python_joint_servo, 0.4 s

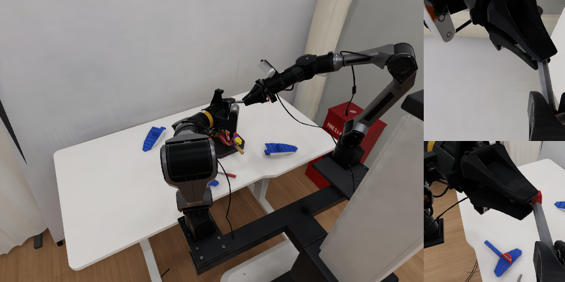R joints 36 75 -49 76 37 -86, 213 12 345, 18 88 -44, 96 -26 -13, 9. L joints -18 60 -23 72 -50 35, 212 77 352, 43 -89 -12, -10 9 -99, 19. Camera -392 449 840, 66 -33 -68, -45 -89 0
right.servo_j([0.635, 1.308, -0.853, 1.320, 0.648, -1.502])
right.gripper.move(0.009)
left.servo_j([-0.306, 1.055, -0.409, 1.257, -0.875, 0.607])
left.gripper.move(0.019)

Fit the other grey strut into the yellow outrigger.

right.gripper.move(0.000)
left.servo_j([-0.217, 1.009, -0.386, 1.361, -0.950, 0.530])
